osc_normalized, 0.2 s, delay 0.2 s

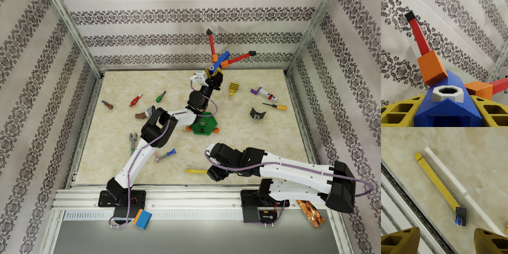R 103 -97 112, 21 38 -90, 73 -68 -11, 49. L 539 -109 234, 81 -39 43, -57 -69 45, 38. Camera -173 -11 966, 49 2 -87, 0 -100 -2

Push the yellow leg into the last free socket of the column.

[0.003, -0.001, 0.000, 0.000, 0.000, 0.000, -0.07, 0.000, -0.002, 0.002, 0.000, 0.000, 0.000, 1.00]
